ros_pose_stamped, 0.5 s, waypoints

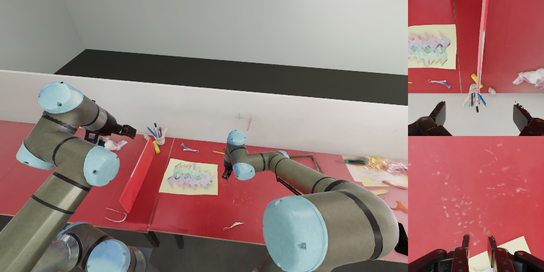R 444 -78 79, 0 0 -100, -93 38 0, 27. L 376 374 412, 46 -1 -89, 2 100 0, 88. Camera -68 26 943, 67 4 -74, 10 -99 3
right_pose: {position: {x: 0.4440, y: -0.0776, z: 0.0786}, orientation: {x: 0.559, y: -0.829, z: 0.000, w: 0.002}}
right_gripper: {position: 0.0266}
left_pose: {position: {x: 0.3762, y: 0.3743, z: 0.4125}, orientation: {x: 0.011, y: 0.972, z: -0.003, w: 0.234}}
left_gripper: {position: 0.0876}

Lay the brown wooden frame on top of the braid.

right_pose: {position: {x: 0.4911, y: -0.2199, z: 0.0804}, orientation: {x: 0.339, y: -0.941, z: 0.002, w: -0.001}}
right_gripper: {position: 0.0336}
